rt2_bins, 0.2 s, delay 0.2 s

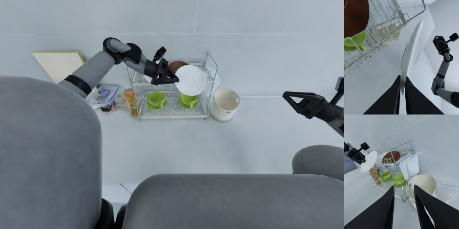R 433 -368 286, 71 70 6, 69 -67 -28, 30. L 518 47 299, 8 -88 -47, -46 -45 76, 6. Base. Camera 63 61 563, 70 1 -72, 0 -100 0

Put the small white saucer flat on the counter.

0 128 128 128 128 128 128 169 111 131 109 130 140 125 255 128 128 128
